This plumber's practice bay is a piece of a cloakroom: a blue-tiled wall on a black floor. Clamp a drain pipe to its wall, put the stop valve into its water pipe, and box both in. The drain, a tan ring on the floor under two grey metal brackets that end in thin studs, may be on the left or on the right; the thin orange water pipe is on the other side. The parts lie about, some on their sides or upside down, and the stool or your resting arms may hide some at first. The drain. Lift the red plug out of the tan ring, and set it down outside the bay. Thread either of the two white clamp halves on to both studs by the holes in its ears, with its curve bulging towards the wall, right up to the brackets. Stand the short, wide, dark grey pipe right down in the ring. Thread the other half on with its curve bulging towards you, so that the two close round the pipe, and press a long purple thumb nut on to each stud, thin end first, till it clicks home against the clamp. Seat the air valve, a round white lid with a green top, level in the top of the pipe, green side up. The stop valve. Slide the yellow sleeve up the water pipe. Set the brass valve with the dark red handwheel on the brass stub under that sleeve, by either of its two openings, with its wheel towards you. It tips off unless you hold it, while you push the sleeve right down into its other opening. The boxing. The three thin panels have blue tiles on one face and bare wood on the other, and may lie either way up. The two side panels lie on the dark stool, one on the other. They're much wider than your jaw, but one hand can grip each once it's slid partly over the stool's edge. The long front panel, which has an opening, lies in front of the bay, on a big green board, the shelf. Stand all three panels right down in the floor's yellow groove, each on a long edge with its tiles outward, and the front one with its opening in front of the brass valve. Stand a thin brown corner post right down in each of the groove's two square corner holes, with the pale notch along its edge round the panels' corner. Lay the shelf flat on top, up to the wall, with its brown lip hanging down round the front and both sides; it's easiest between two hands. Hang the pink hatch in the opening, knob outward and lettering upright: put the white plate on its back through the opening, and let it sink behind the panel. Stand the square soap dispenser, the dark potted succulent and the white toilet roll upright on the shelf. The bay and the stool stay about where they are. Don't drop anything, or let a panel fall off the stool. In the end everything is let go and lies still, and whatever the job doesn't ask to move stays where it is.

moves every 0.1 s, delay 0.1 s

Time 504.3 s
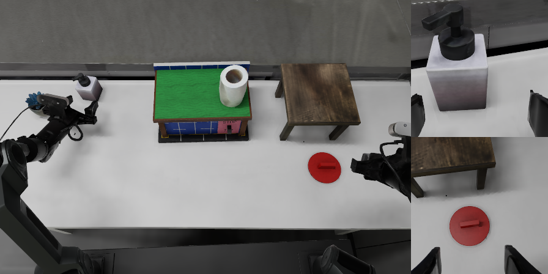C566 R590642300509579560599499486044 L401695369519541589598501479080

L491502509506496496500
L491502509506496496500
L492500507506496496500
L493497505506496496500
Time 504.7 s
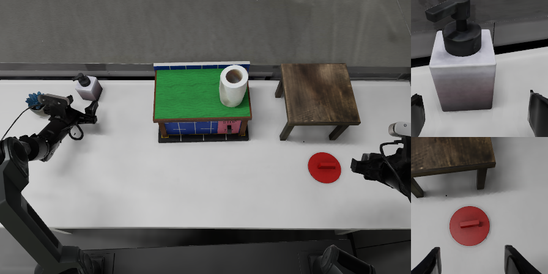C566 R590642300509579560599499486044 L400697370518540590598501479080

L494496504506496496500
L494495504506496495500
L494495504505496495500
L494495504505496496500
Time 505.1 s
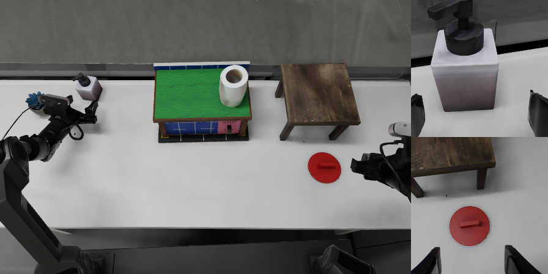C566 R590642300509579560599499486044 L400698371518540590598502480080

L496496503504497497500
L498497502503498498500
L499498501
hold
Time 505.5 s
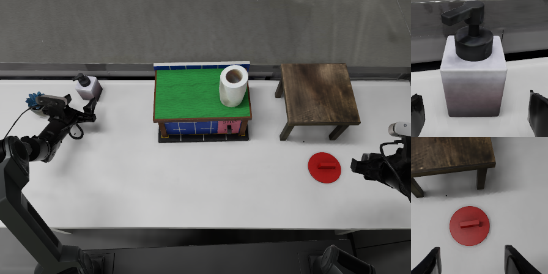C566 R590642300509579560599499486044 L398697372516536592599499483080

hold
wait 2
L504504512
L507507521500501499500
L507507522
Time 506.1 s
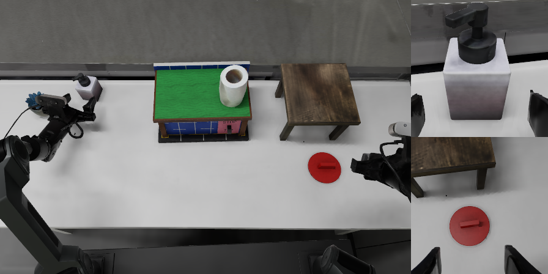C566 R590642300509579560599499486044 L398697373516535593599499483080

L509508520
L508507518
L507506517
L505504512
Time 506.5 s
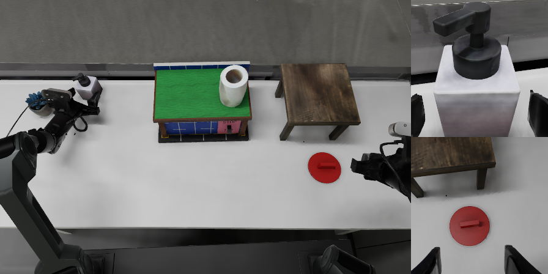C566 R590642300509579560599499486044 L400700380517534593598499482080

L505503510
L504502509
L505502510
L505501509
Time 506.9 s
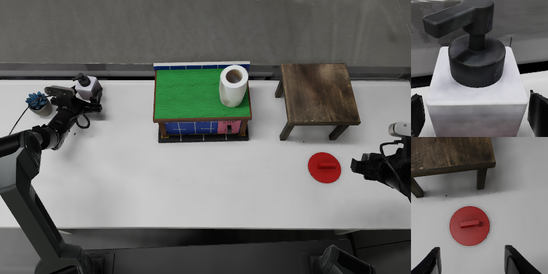C566 R590642300509579560599499486044 L400701383517534592598499482080

L504501509
L504500509
L504500508
L504499505
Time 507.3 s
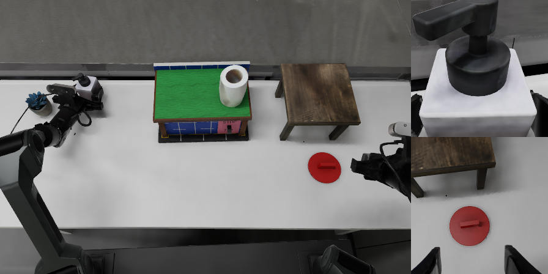C566 R590642300509579560599499486044 L400702385517534592598499482080

L504498503
L503497503500500500460
L503497503500500500460
L503497502500500500460
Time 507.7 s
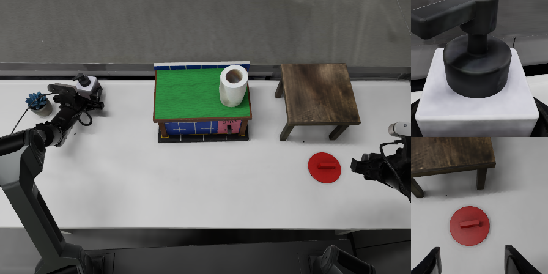C566 R590642300509579560599499486044 L401703386517535592598499482060

L502497502500500500460
L502497501500500500460
L502497501500500500460
L501497501
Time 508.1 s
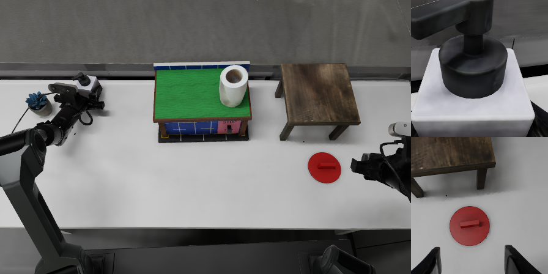C566 R590642300509579560599499486044 L401703386517535592598499483054

L501497500
L501497500
L500498500
L500498500
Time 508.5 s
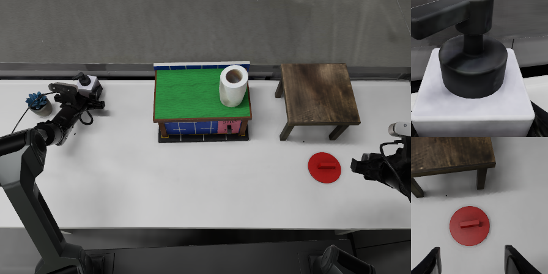C566 R590642300509579560599499486044 L401703386516535592599499483054

L500498500
L500498500
L500498500
hold
L500498500
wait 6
L499489500
L499479500
L512467499500503500490
L525459499500506500490
L541458496500509500490
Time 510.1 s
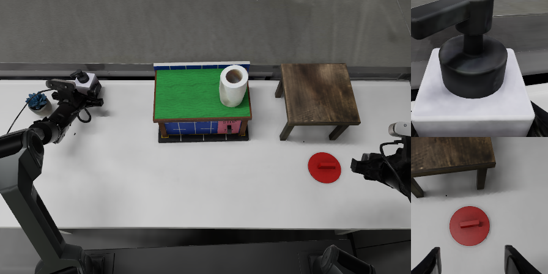C566 R590642300509579560599499486044 L402698386517536592599498483054

L551460494499510499490
L554462490498510500490
L552464487498510500490
L549465484498509500490
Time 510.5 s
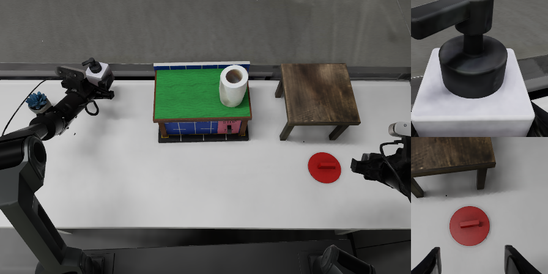C566 R590642300509579560599499486044 L419682384528536589596497471054

L547466481498508500490
L546467478498507501490
L544467477498507501490
L543470475498506502490
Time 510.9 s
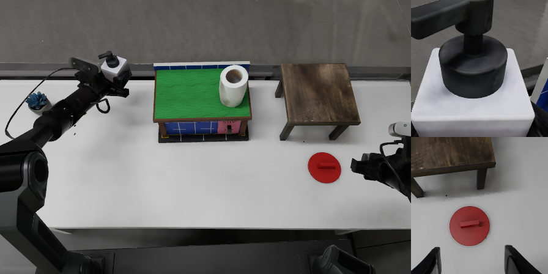C566 R590642300509579560599499486044 L437669378538536585592497460054

L542472474498506502490
L540482480498505502490
L537491486498504501490
L533498491498503501490
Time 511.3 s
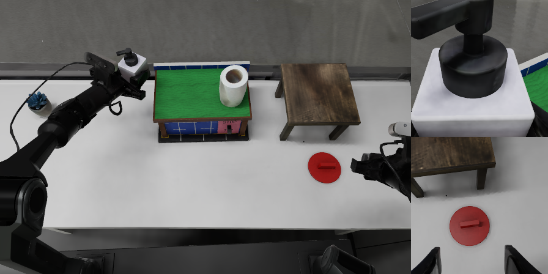C566 R590642300509579560599499486044 L451657370546536582588498452054

L533504493498503501490
L534506495499503501490
L534506496499503501490
L535507495499503501490
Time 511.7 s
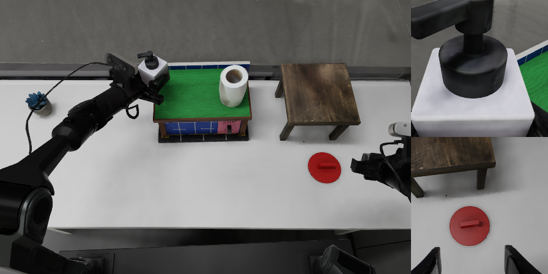C566 R590642300509579560599499486044 L467655365554535577583498444054

L535507495499503501490
L535506495500503502490
L535507494500503502490
L533508495499503502490
